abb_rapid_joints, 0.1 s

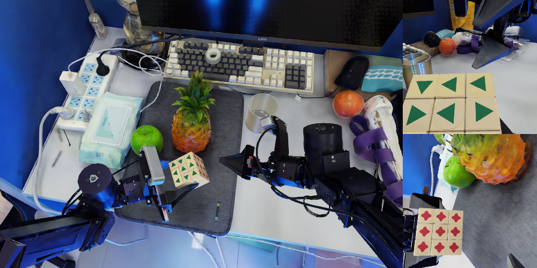R joints 13 94 64 -12 -46 32, 387 -87 168, 32 81 -49, 19 -56 -81, 87. L joints -23 114 47 64 49 4, 381 12 137, 33 -94 -4, -94 -33 2, 57. Camera 139 -18 764, 47 0 -88, 1 -100 0
T_ROB_R: MoveAbsJ [13.3,94.5,64.0,-12.1,-45.9,31.5], vmax, fine, tool0;
T_ROB_R: g_MoveTo 87.4;
T_ROB_L: MoveAbsJ [-22.9,113.6,46.8,63.7,49.0,4.3], vmax, fine, tool0;
T_ROB_L: g_MoveTo 57.2;

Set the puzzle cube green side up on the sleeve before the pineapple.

T_ROB_R: MoveAbsJ [10.2,97.5,69.9,-23.6,-43.3,20.1], vmax, fine, tool0;
T_ROB_R: g_MoveTo 87.7;
T_ROB_L: MoveAbsJ [-23.6,112.2,46.1,60.3,45.6,6.0], vmax, fine, tool0;
T_ROB_L: g_MoveTo 16.9;
